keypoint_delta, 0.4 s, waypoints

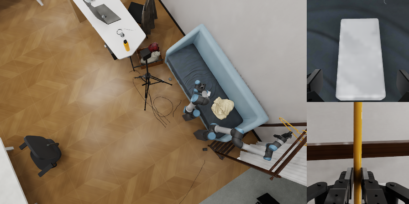R 1653 1810 -56, 75 -11 65, -7 -99 -9, 10. L 872 2478 658, 59 78 -22, -36 0 -93, 85. Camera 3077, 0 98 18, 100 0 0

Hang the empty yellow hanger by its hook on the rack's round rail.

R502504498500489499501509501 L500500500499500496502500505
